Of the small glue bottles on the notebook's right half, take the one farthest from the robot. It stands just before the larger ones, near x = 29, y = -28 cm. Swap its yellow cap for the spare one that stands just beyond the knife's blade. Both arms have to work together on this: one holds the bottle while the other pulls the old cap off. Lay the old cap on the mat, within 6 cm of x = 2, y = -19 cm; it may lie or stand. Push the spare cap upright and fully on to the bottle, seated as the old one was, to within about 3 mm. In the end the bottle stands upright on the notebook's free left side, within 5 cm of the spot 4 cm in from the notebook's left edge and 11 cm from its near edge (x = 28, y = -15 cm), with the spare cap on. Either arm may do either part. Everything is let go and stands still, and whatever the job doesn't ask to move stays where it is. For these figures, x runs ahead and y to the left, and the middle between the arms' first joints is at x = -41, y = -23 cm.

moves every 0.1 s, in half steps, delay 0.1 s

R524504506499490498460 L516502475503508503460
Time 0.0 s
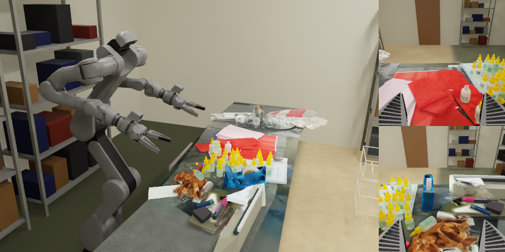C520 R471669635588535467465500406119e328617708 L518664755588535468466500406119e366617814

R549508512499482496460 L535502449505518507460
R542506510499486496468 L533494456501516504460
R545504511500484496494 L534488453501516502461
R554510514500480496500 L537496444504520505468
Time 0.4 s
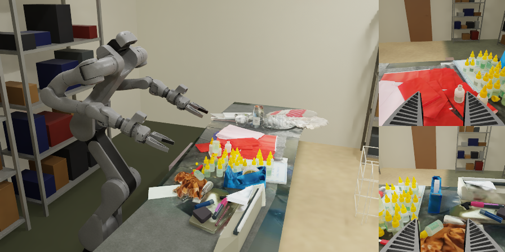C520 R478670637591534475473500404071e330626703 L523666749584539461458501409055e375628815

R565510514498478494500 L545492432504522505492
R566508516498476494500 L549490431504522505500
R564508517498476494500 L549490431504522505500
R564508517498478494500 L550492433506522504500
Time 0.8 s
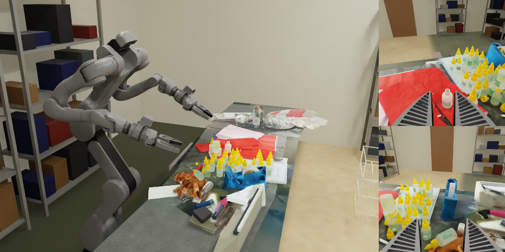C520 R489673640595531489489500401069e336639692 L530666737575545451445501417034e396645817

R564508519500478494500 L549494435506522504500
R564508519500478494500 L546496434506522504500
R564510517500478494500 L544498435505522507500
R566508523499478492500 L544500435505522507500e640498500
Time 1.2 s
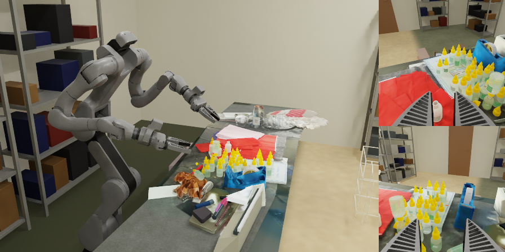C520 R501675645596528504504501400069e345649681 L539667724565550442433501426034e425654816

R569508526501478491500 L544500435507520506500e634486500
R569508526501478491500 L544502441508520504500
R567508526501478491500 L544504441508514505500
R566508529500478489500 L539506439510510509500
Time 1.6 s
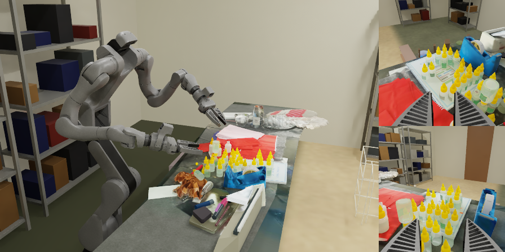C520 R513679650595523519519501402069e356657671 L546668709553555435423500437034e451651815

R568508528500480489500 L546508445514506508500e636428499
R560506523501482491500 L553506447515502507500e633428479
R554504519500484494500 L555500446515498505500
R549504518500486494500 L553494442512498504500
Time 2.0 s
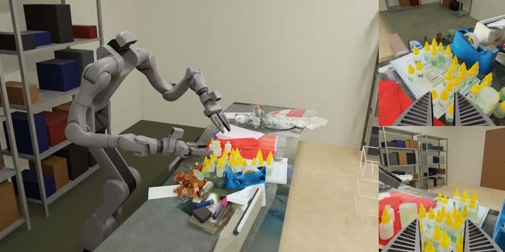C520 R525682656593518532533500406069e368661664 L551673696545565438420499440034e475640813

R531500510500492496500 L542498435513498506500
R513496501 L538502435513498506500
R503496501 L537500433511500507500e577446425
L532502431511500507500e567444422
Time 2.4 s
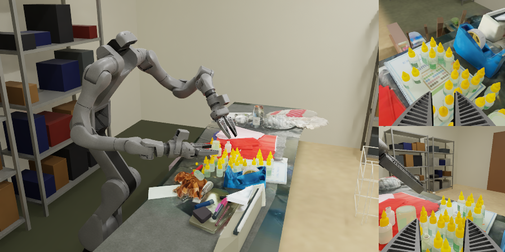C520 R530682658592516537537500407069e374663661 L557676684541573445420500440034e492631799

L536498429509498507500
L532498424509500507500
L526504425510500509500
L524506432511500507500e542422416
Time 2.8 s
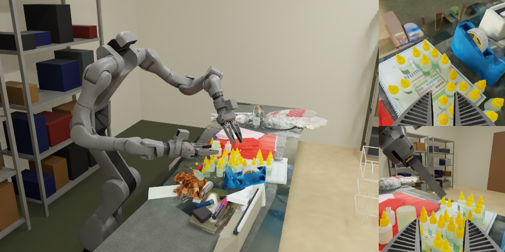C520 R530682658592516537537500407069e374663661 L563679670537579451420500440034e503621783

L520504439508500505500e536418429
L529488451504498505500
L520490461503500503500
L515496467505500502500
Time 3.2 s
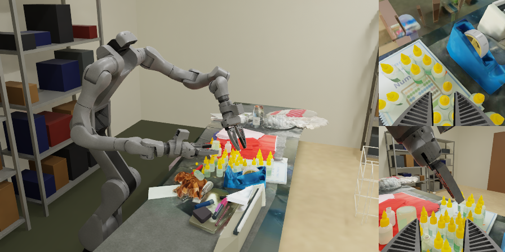C520 R530682658592516537537500407069e374663661 L566681660532584457420500440034e508608770

L511498472e510446462
L510496475e509448471
L517488483500498500500
L512492487
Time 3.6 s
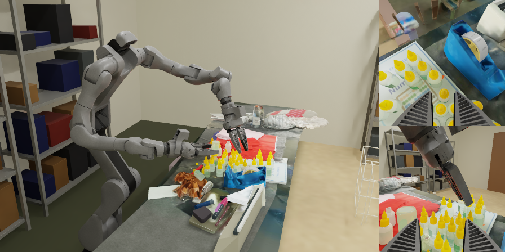C520 R530682658592516537537500407069e374663661 L567682656531586459420501440034e510600763

L503496486
L506500487503500501500e501468478
L506500487e499462475
L509488484
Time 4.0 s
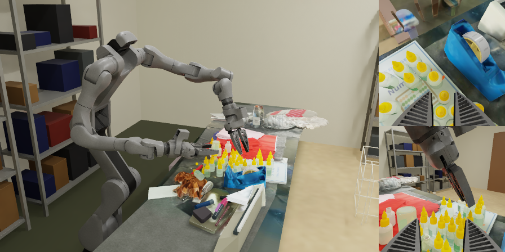C520 R530682658592516537537500407069e374663661 L568683654530587461420501440034e510596759

L504492488
L500498494
hold
hold
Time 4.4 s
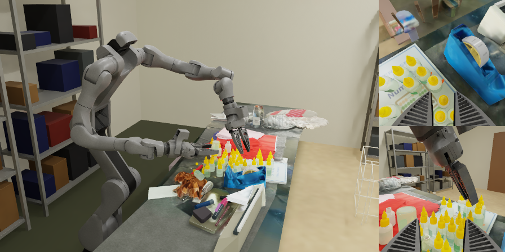C520 R530682658592516537537500407069e374663661 L569682652530587460420501440034e510593757

hold
L501514497500496500500
L499530498500492500500
L495542498501492502500
L492544496499492503500
L496538500501494502500
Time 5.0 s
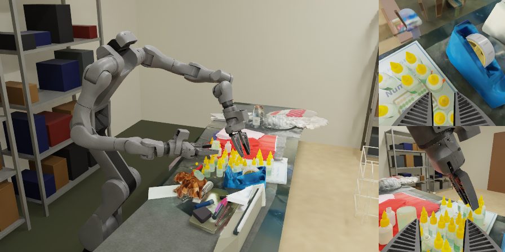C520 R530682658592516537537500407069e374663661 L569687652532587462423501436034e509596756

L496532500e497506492
L499526498
L503518497
L503516497
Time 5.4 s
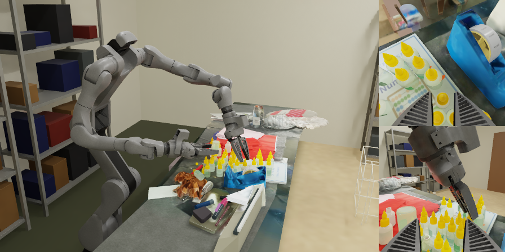C520 R530682658592516537537500407069e374663661 L568693652532587463424500435034e508598754

L502516499
L502516499
L502518499
L500512500
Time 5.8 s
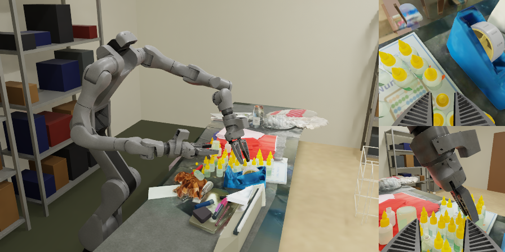C520 R530682658592516537537500407069e374663661 L569696651532587463424500435034e508598753

L501506502
L501502502500498500466
L501502502499498498466
L498502501500500500482
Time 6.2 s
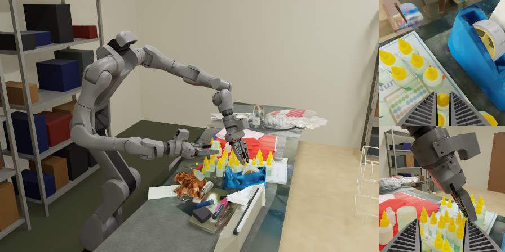C520 R530682658592516537537500407069e374663661 L569697651533587463424501435019e508598753

L496502500500500500482e502494499
L498502501500500500482
L498480501
L498460501
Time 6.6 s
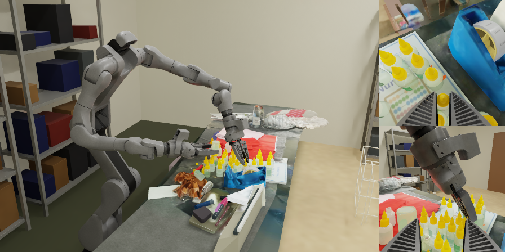C520 R530682658592516537537500407069e374663661 L569696651533587463425501434019e508598753

L498442501
L498434501
L498418501
L499406503
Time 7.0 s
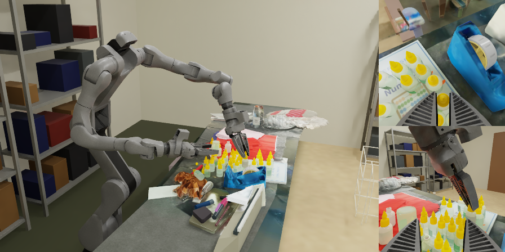C520 R530682658592516537537500407069e374663661 L569685651533587463425500434019e509594754

L499414503
L499428503
L498460501
L497486499e499482498
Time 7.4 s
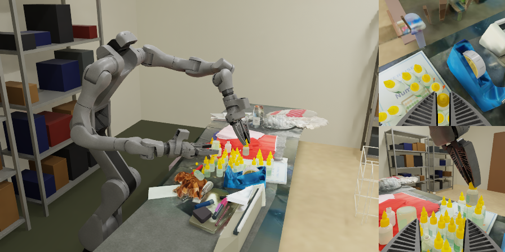C520 R530682658592516537537500407069e374663661 L569670651533586462425500434019e510587755

L497500503
L503494501
L500496500
L497498497
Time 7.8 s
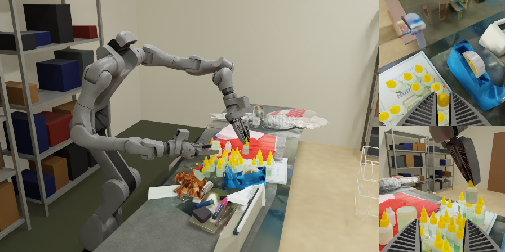C520 R530682658592516537537500407069e374663661 L569669652533587463425501434019e510586755

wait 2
L469500507500510500490
L440500518500520500490
L437506525501520502490
L438510529501520502490e509496554
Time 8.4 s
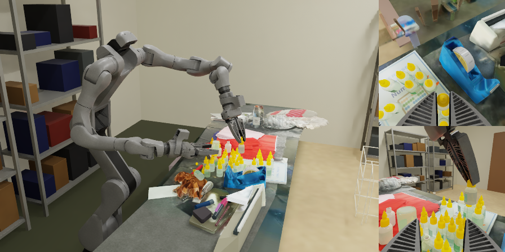C520 R530682658592516537537500407069e374663661 L562668652530586460420500441019e511587761

L432508529503524501490e507486555
L438494529499524498490
L456496520499516498490
L449508519503516501490
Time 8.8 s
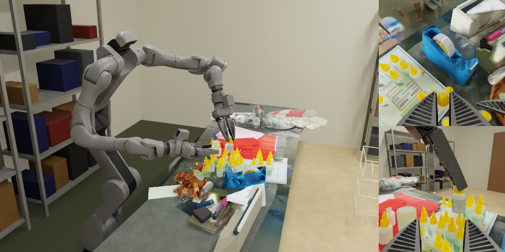C520 R530682658592516537537500407069e374663661 L550669656524586456412500453019e512587770

L437508515503518501490e501480527
L435506513501520502490e502474529
L458492503497512499490
L471496496499506498490
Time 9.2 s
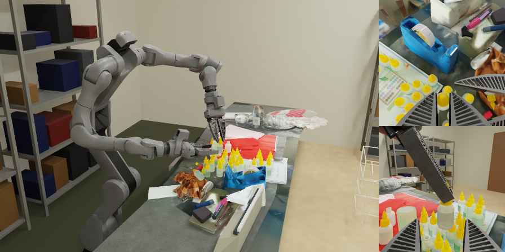C520 R530682658592516537537500407069e374663661 L538671659518587454407500464019e513585775

L468502495
L470504494500504500490e500482500
L475504494e500478500
L489490493
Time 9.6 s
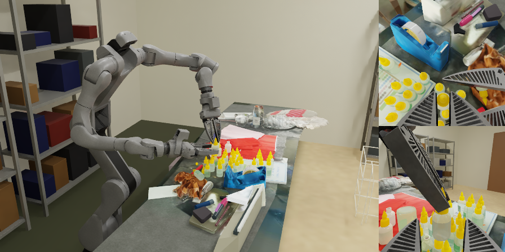C520 R530682658592516537537500407069e374663661 L533672658516587454406500467019e513584775

L490494495
L488500496
L488500496
L485500495e499484498
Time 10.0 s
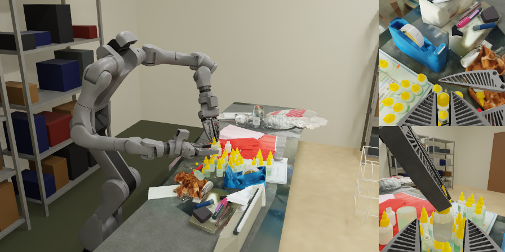C520 R530682658592516537537500407069e374663661 L531671657517587453406500467019e513582775

L485500495e499482496
L493492492
L497496497
L496500500
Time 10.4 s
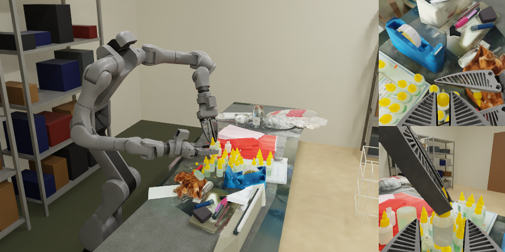C520 R530682658592516537537500407069e374663661 L529671656517587453406500467019e512580774

R500500500500500500460 L496498500
R500500500500500500460
R500500500500500500460
R500500500500500500469
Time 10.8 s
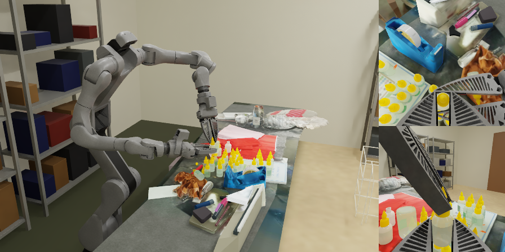C520 R530682658592516537537500407031e374663661 L529671656517587453406500467019e512580774

R500500500500500500470
R500500500500500500471
R500500500500500500471
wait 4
L498492501
L498484501
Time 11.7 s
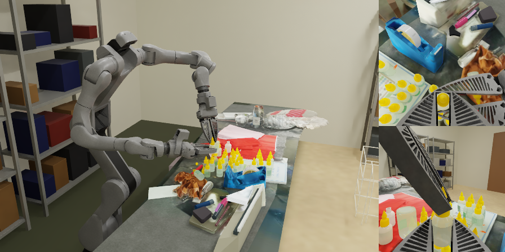C520 R530682658592515537537500407029e374663661 L529670656517587453406501467019e512580774

L499476498
R499504498 L497470499
R499504498 L497466499
L500464500
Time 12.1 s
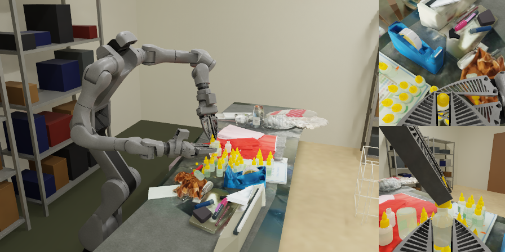C520 R530682658592515537537500407029e374663661 L528666656517587453406500467019e512577774

L508478504
L508494504e498484501
L506502504e498490501
L506496500
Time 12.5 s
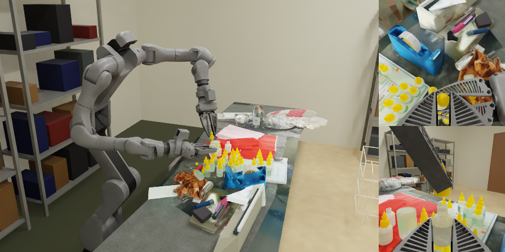C520 R530682658592515537537500407029e374663661 L528663656516587453406500467019e512574774

L504498500
L505500502
L505500502
L504500500
L504500500
L504500500
L504500500
L504500500
L504500500
L504500500
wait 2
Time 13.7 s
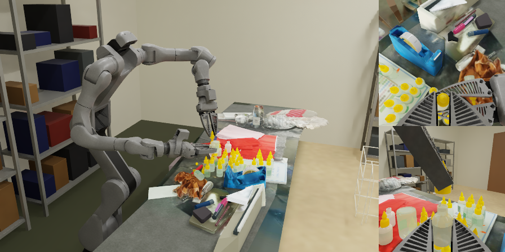C520 R530682658592515537537500407029e374663661 L529662656516587453406500467019e512574775

hold
L490502529
L478504557
L478506551
L481508552
L473512561
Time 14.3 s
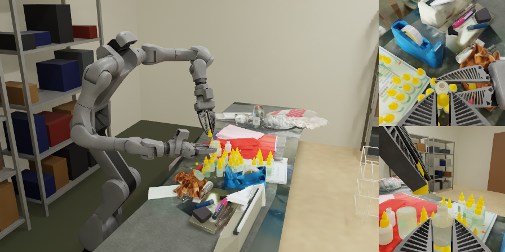C520 R530682658592515537537500407029e374663661 L526663664517587453406501467019e512575783

L471516571
L474530567501496502490e486506567
L478542561501494502490e483512559
L483544557498492501490
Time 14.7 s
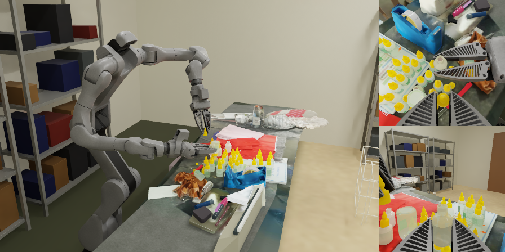C520 R530682658592515537537500407029e374663661 L521667677517587454406500466019e510577794

L488554554500488500490
L486564550500488500490
L486566543500488500490
L489542528501492502490
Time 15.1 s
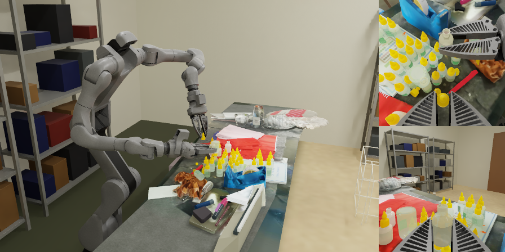C520 R530682658592515537537500407029e374663661 L519677686521587455408501460019e507582803

L490542525501492502490
L493554532500490500490
L484568542501486502490
L489542528499490503490
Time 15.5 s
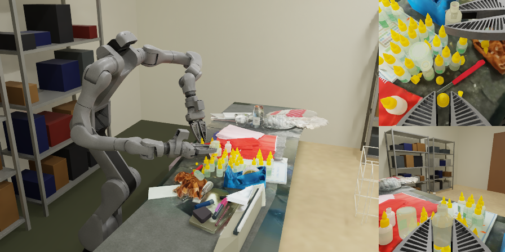C520 R530682658592515537537500407029e374663661 L517687692524587456411501454019e505588807

L489546517e493514511
L494558513e495520504
L494556513
L496546512
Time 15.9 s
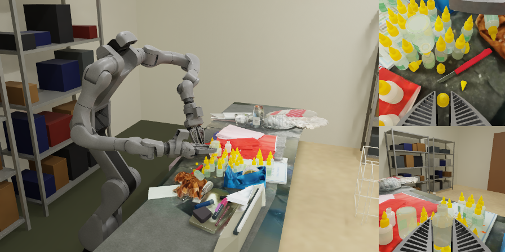C520 R530682658592515537537500407029e374663661 L516697696525587456412501452019e503592809

L496540508
L499536503
L496532501
L496526500
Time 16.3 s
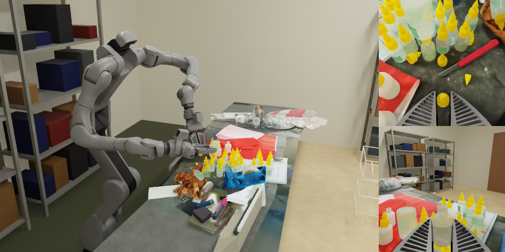C520 R530682658592515537537500407029e374663661 L516704697525587457412501452019e503596809

L498520501
L498514501
L498512501
L497512499
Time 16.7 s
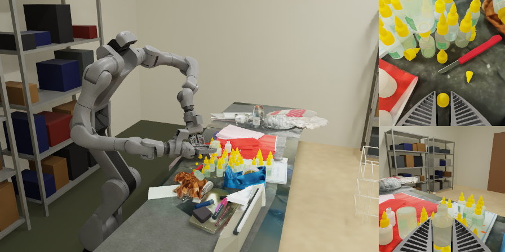C520 R530682658592515537537500407029e374663661 L516708697524587457412500452019e503598809

L497514499
L497514499
L497514499
L498508501500500500522
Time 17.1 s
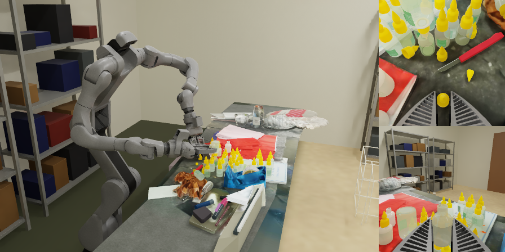C520 R530682658592515537537500407029e374663661 L516710697524587457413500452019e503599808

L498504501500500500522
L498502501500500500520
hold
hold
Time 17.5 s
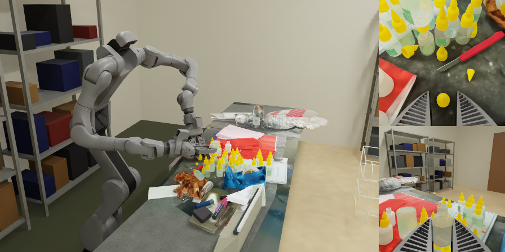C520 R530682658592515537537500407029e374663661 L516711697525587457412501452039e503599808

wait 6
L500464500
L500426500
L509418488500494500500
L516432479502486499500
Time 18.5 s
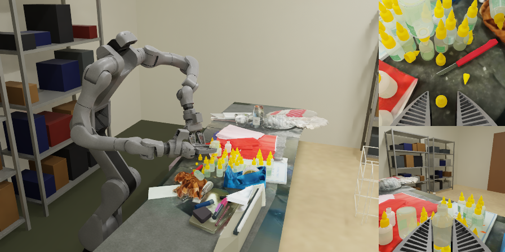C520 R530682658592515537537500407029e374663661 L516703697525587457413500450039e503596809

L516460469500476500500
L518480461497468499500
L517496460500464500500
L514502457501466502500e545384362
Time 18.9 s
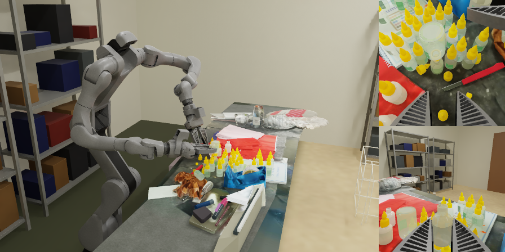C520 R530682658592515537537500407029e374663661 L517697693531587463423500436039e507593801

L544468458497476492500e531386393
L555456452494480489500
L526482465499480496500
L518494472499480498500e499446411
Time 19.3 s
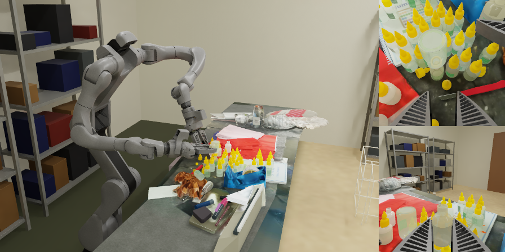C520 R530682658592515537537500407029e374663661 L521697687537587469436500423039e512579782

L518486472499486496500
L515488477499488498500
L510498486500490500500
L509498488500490500500
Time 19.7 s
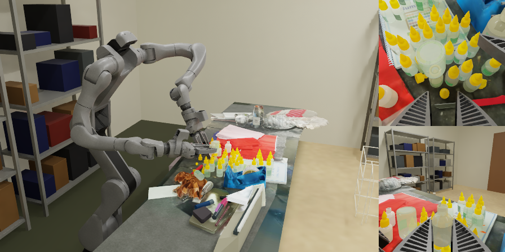C520 R530682658592515537537500407029e374663661 L523696683541587472444500417039e512573770

L508500493502490499500e490472455
L509498490501490497500e487470454
L511492483499492498500
L507496489
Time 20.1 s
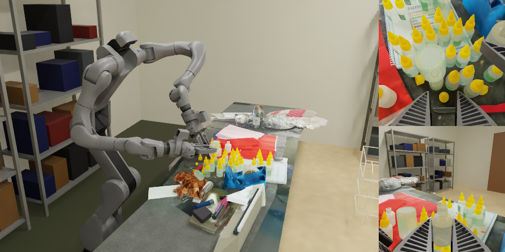C520 R530682658592515537537500407029e374663661 L524696681543587476450501414039e510569762

L505498496e493480481
Le492480484
L505492496
L502496499
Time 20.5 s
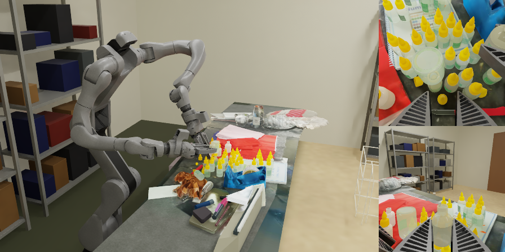C520 R530682658592515537537500407029e374663661 L524696680543587476451501413039e509567759

hold
hold
hold
hold
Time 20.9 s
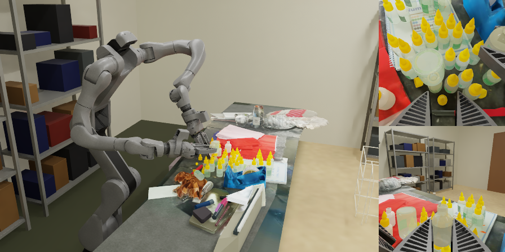C520 R530682658592515537537500407029e374663661 L524696680544587476451501413039e509567759

hold
L502524499
L502544499500502500500
L502544499
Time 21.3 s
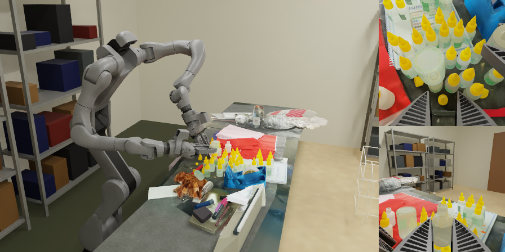C520 R530682658592515537537500407029e374663661 L525698680543587476451501413039e509567758

L501534497500504500500e490498467
L501530497e486488461
L505516492
L504514494499502498500
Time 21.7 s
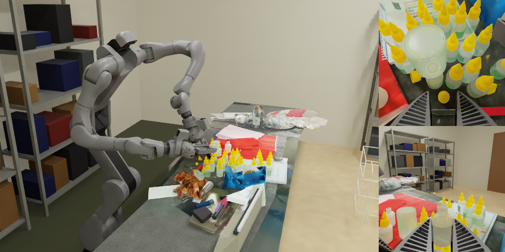C520 R530682658592515537537500407029e374663661 L525706680543587476449501414039e508569753

L502514499
L501514497e487486471
L500512496e483482466
L505504492
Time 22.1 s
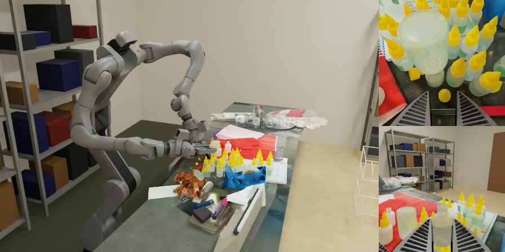C520 R530682658592515537537500407029e374663661 L525709681542587476449501414039e507569750

L503508497
L502510499
L499508498e493494486
L499504498e493492488
